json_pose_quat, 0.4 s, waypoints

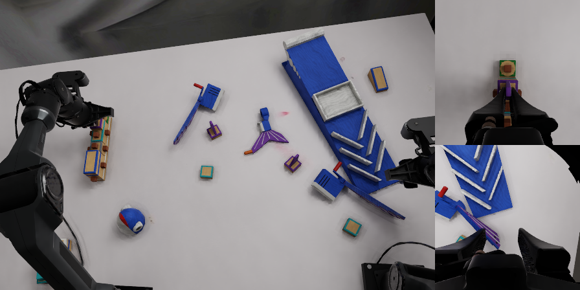R 203 -356 140, 16 -3 -99, -1 -100 3, 48. L 459 372 83, 25 -1 -97, -5 -100 0, 5. Camera -4 -1 843, 42 6 -91, -8 -99 -10
{"right": {"position": [0.203, -0.356, 0.140], "rotation": [0.017, 0.996, -0.002, 0.082], "gripper": 0.048}, "left": {"position": [0.459, 0.372, 0.083], "rotation": [0.002, 0.991, -0.026, 0.129], "gripper": 0.005}}

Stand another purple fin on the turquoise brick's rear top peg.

{"right": {"rotation": [0.017, 0.996, -0.001, 0.082]}, "left": {"position": [0.461, 0.373, 0.084], "rotation": [0.003, 0.991, -0.027, 0.132], "gripper": 0.020}}
